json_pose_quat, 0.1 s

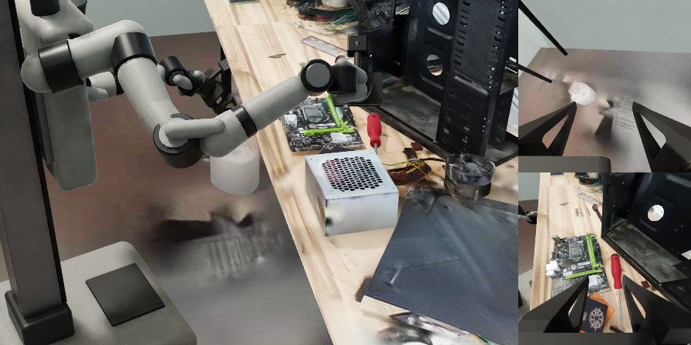R 569 -380 137, 49 61 -62, 81 -59 7, 53. L 595 270 -206, 76 12 -64, -3 -97 -22, 89. Base. Camera -422 -1673 1067, 41 71 -57, 87 -50 0
{"right": {"position": [0.569, -0.380, 0.137], "rotation": [0.172, -0.794, -0.421, -0.403], "gripper": 0.053}, "left": {"position": [0.595, 0.270, -0.206], "rotation": [0.095, -0.903, 0.061, -0.414], "gripper": 0.089}, "base": [0.000, 0.000, 0.000]}

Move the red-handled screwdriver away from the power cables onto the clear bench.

{"right": {"position": [0.573, -0.380, 0.134], "rotation": [0.174, -0.794, -0.424, -0.400], "gripper": 0.054}, "left": {"position": [0.595, 0.270, -0.205], "rotation": [0.096, -0.903, 0.061, -0.415]}}
